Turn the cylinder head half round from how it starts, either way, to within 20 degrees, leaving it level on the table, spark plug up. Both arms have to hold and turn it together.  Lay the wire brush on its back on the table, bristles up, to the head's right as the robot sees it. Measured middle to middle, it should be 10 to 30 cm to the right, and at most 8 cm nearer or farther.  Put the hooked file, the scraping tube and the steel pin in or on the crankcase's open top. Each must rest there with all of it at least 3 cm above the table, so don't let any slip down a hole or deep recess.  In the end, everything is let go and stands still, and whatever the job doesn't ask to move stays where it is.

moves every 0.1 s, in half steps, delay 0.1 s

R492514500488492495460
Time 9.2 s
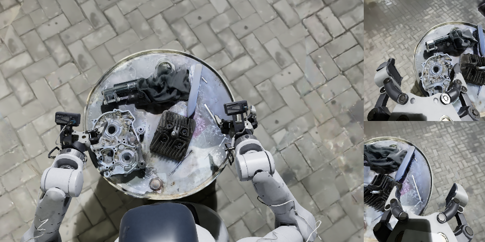C580 R541796309485562577598500519114e591800214 L419788303509556582600498491121e381801199

R482528499476486491460
R478538501467480486460e525448563
R472544503461476484460e549408574
R484544505461476480460
R486542505461476480463
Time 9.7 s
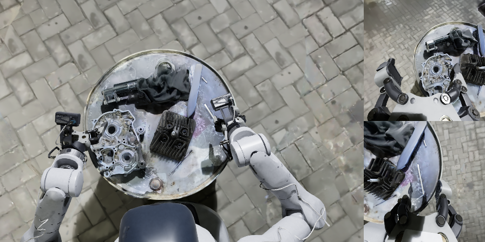C580 R533807307479583551592500538045e595790225 L419788303509556582600498491121e381801199

R484546507465478482478e505414570
R488550509469480483491
R494558508480488489500
R492562506490494496500
R496556498494498498500e504486504
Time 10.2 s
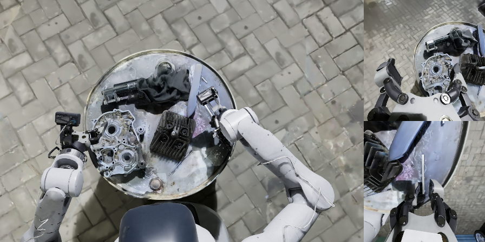C580 R530821309483595528586500551024e595777237 L419788303509556582600498491121e381801199

R498542496e510478502
R508516502
R506504502
hold
hold
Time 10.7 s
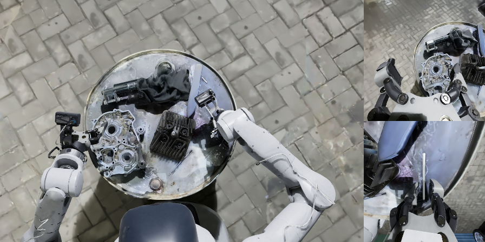C580 R529827308483595526586501551024e596775238 L419788303509556582600498491121e381801199

R500506502
R500510500
R498514498
R498514498e506482502
R498514498e508478504
R506508502
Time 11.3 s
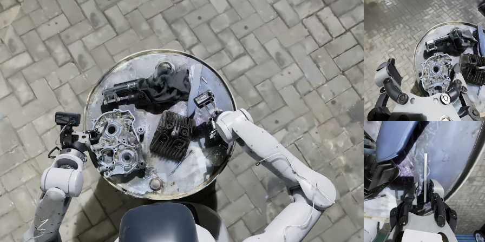C580 R529830308483595526586501552024e596774238 L419788303509556582600498491121e381801199

R502508500
R500510500
R500510500
R500510500e504484502
R500510498e506482502
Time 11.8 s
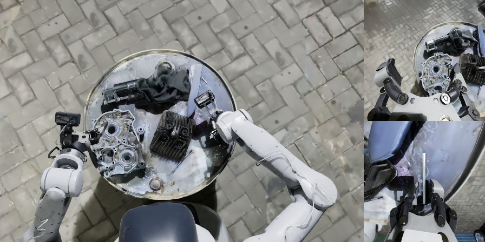C580 R528832308483595526586502552024e597773238 L419788303509556582600498491121e381801199

R506506502
R504508502
R500508500
R500512498
R500500500
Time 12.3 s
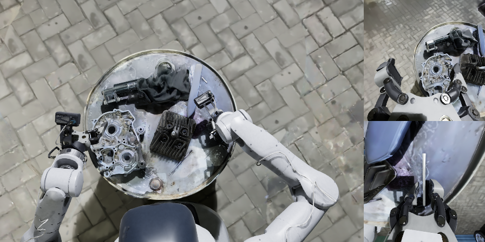C580 R529833308483595527586501551024e597771238 L419788303509556582600498491121e381801199

R500500500500500500500
hold
hold
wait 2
R500500498500500500476 L484502497484504503460
R500500500500500500476 L470502493470508509460
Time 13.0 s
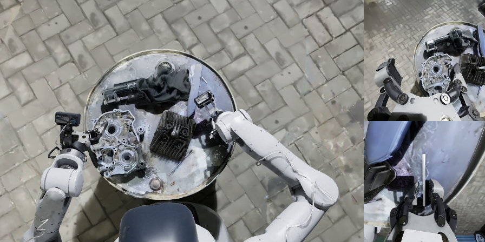C580 R529833308483595527586501551011e597771238 L419789301510562578599498488108e377795201

R500500500500500500488 L454490498463508512460e394366543
R500500500500500500495 L448492496457510514460e384326535
R500468500500500500495 L432492497457508520460
R500436500500500500495e506464508 L438492495457508518463
R496392506e505448512 L442492493457510516478
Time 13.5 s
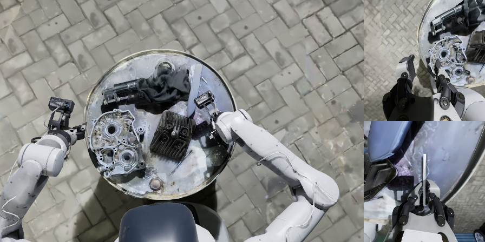C580 R528827307483595526586502551005e596769240 L408789299509588547597502477033e361764211

R498372506 L438490495457510516491
R456386500504484500495 L438492495455508516500
R414408492504470502495 L434490493451508516500e530344539
R381450479502460502495e447466554 L434488493453508518500e546340540
R369478478502456500495e437468557 L428482495455506518500e562348543
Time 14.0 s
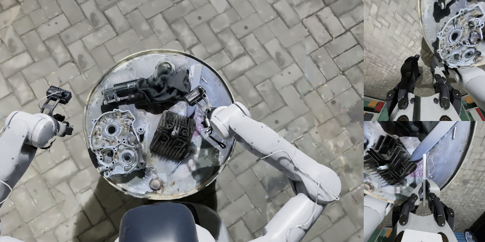C580 R515804305478595523576502565005e591760247 L400791296504599512594500465025e362735219

R369494476502454498495 L430480497463504516500e566370537
R365494474502454500495 L438480499473500517500e565400533
R365496472500454500495 L464486502489498512500
R363496472500454500495e404474546 L488496501
R363496472500454500495e400466539
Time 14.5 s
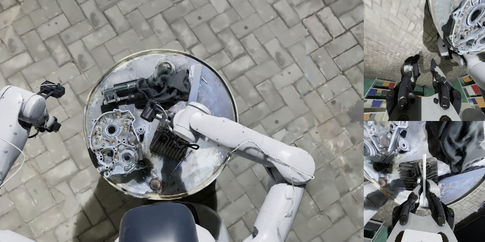C580 R482804298471595512543501590005e571756259 L390788295495600492593501463025e373714226

R369496474502456500495 Le518470499
R367496472500456500495 Le524464499
R365496470500454500495 L494496502
R373504470500458500495e382472505
R383514473500464500495e386472495
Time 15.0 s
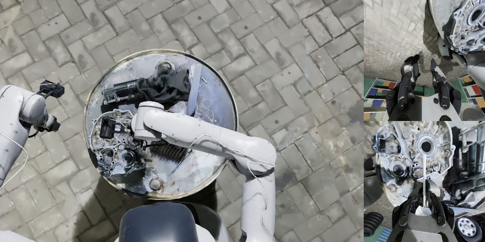C580 R449804291467594499503502600005e546752265 L390788295495600493593502462025e375711226

R431538487502478498495 Le524466499
R466560490502492498495 Le530460499
R494560496 L494494500
R498544494
R498520498
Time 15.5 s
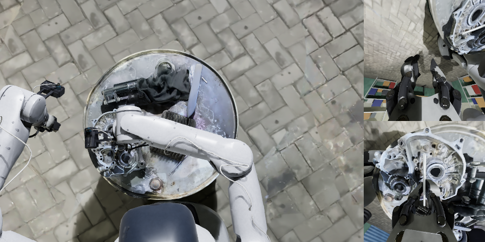C580 R440815290468595498494500600005e534752264 L390788295495600492593502463025e378707226

R498506498e498492500 Le516480501
Re498488500 Le516482501
hold
hold
hold
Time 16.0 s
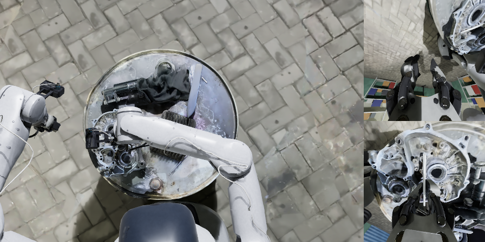C580 R440816290468595498494500600005e533752264 L390788295495600492593502463025e379706226

hold
hold
hold
hold
hold
